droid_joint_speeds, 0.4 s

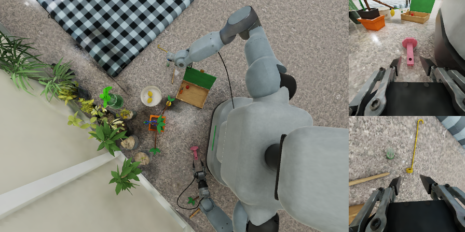R joints -45 28 -29 81 93 -34 44, 344 -535 70, 13 -37 -92, -17 -92 35, 53. L joints 92 -42 5 -70 -7 -45 25, 98 188 50, 28 -83 -49, -95 -33 1, 51. Camera 286 -44 1251, 2 -6 -100, -99 -15 -1

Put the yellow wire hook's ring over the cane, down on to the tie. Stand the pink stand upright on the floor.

[0.03, 0.10, -0.04, -0.19, -0.08, 0.02, -0.10, 0.66, -0.07, -0.11, 0.02, 0.05, 0.07, 0.05, 0.01, 0.50]
